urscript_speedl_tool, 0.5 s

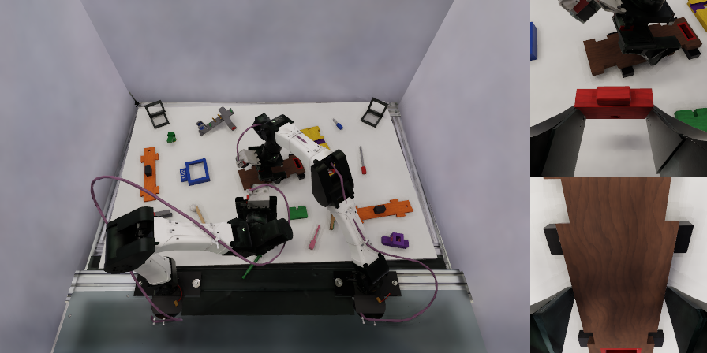R 17 937 585, -25 97 -8, -32 -1 95, 93. L -32 825 402, -3 26 97, 100 0 3, 63. Camera 961, -1 86 51, 100 1 0

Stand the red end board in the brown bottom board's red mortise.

speedl(in_tool([0.001, 0.000, -0.001, 0.00, 0.00, 0.00]), a=5) # right
rq_move(0) # right
speedl(in_tool([0.000, 0.000, 0.000, 0.00, 0.00, 0.00]), a=5) # left
rq_move(193) # left
